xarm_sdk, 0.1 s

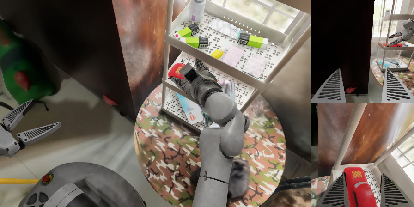R 773 -14 318, 53 62 -58, 84 -28 46, 99. L 341 255 349, 93 -2 -36, -2 -100 1, 119. Camera 329 -198 1019, 34 25 -90, 59 -81 0
right.set_servo_cartesian([773.4, -14.0, 317.9, 141.5, -42.2, 99.4])
right.set_gripper_position(698)
left.set_servo_cartesian([341.3, 255.2, 348.5, 178.8, -69.2, -0.2])
left.set_gripper_position(840)

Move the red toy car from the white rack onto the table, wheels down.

right.set_servo_cartesian([775.9, -11.8, 313.1, 142.6, -42.7, 97.3])
right.set_gripper_position(696)
